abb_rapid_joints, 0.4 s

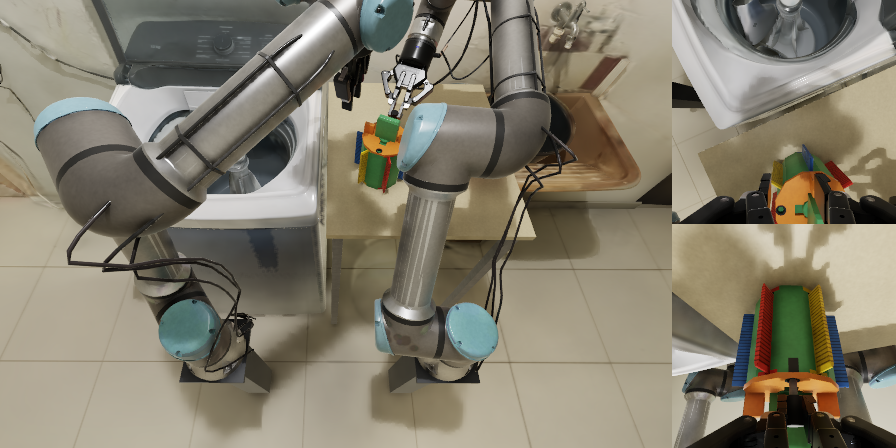R joints 84 -57 44 -23 -75 190, 480 -152 1048, -75 34 -57, -41 -91 0, 17. L joints 37 -81 60 -69 -90 62, 428 -39 1129, 0 0 -100, 91 -41 0, 41. Camera -184 3 1611, 52 -1 -85, 0 -100 2
T_ROB_R: MoveAbsJ [83.7,-57.4,44.2,-22.9,-75.5,190.5], vmax, fine, tool0;
T_ROB_R: g_MoveTo 17.5;
T_ROB_L: MoveAbsJ [37.5,-81.4,60.0,-68.8,-89.8,61.6], vmax, fine, tool0;
T_ROB_L: g_MoveTo 41.4;

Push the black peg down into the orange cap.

T_ROB_R: MoveAbsJ [83.8,-58.2,47.2,-25.3,-75.5,190.5], vmax, fine, tool0;
T_ROB_R: g_MoveTo 3.6;
T_ROB_L: g_MoveTo 42.1;
